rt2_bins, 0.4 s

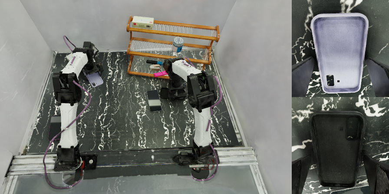R 379 -226 21, -5 -34 -94, -99 14 1, 91. L 530 279 17, 31 20 -93, 50 -87 -2, 91. Camera -174 -20 898, 52 -3 -86, -4 -100 1

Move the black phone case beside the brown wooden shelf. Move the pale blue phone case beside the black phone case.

0 128 128 128 128 128 129 115 128 128 128 128 128 128 113
